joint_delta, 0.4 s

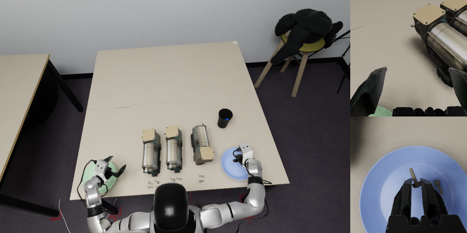R joints -25 -83 22 23 63 33 36, 305 -356 71, 61 15 -78, 24 -97 1, 10. L joints 3 67 38 -7 -49 37 -53, 290 265 168, 76 -54 -35, -57 -82 2, 81. Camera -86 -8 1174, 52 -2 -85, -7 -100 -2

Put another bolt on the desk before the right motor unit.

R698403388226694489303490 L500500500500500500500501
